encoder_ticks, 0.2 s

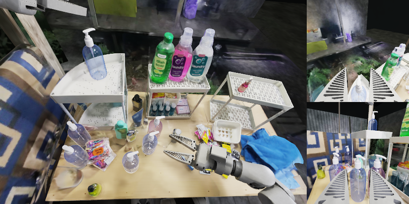R joints -89 -16 -15 -101 4 5 43, 422 89 178, 47 87 -16, 88 -48 -1, 65. L joints -3 67 43 -63 -42 38 -65, 719 397 563, 69 -56 -46, -63 -78 0, 64. Camera 248 234 753, 56 -14 -82, -11 -99 10
1038,1867,1880,904,2089,2106,2541,65,2017,2813,2541,1332,1575,2486,1311,64

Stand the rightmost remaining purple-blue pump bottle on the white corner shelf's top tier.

1050,1874,1872,914,2083,2104,2540,66,1996,2825,2583,1330,1546,2475,1322,66
